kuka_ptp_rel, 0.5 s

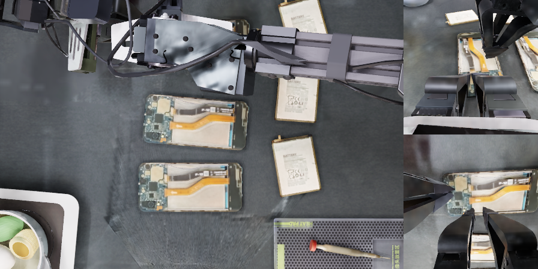R joints -9 36 -16 -10 70 85, 114 30 48, 17 -1 -99, 1 -100 1, 9. L joints 38 18 50 55 -47 -19, 143 72 35, -7 -87 -48, -100 7 0, 0. Camera -26 -17 865, 2 2 -100, 0 -100 -2

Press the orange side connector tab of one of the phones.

R: PTP_REL {A1 1.14, A2 1.59, A3 -1.42, A4 0.01, A5 0.00, A6 1.17}
R: GRIP(7.9)
L: PTP_REL {A1 -0.01, A2 1.74, A3 -0.21, A4 -1.19, A5 -0.89, A6 1.64}
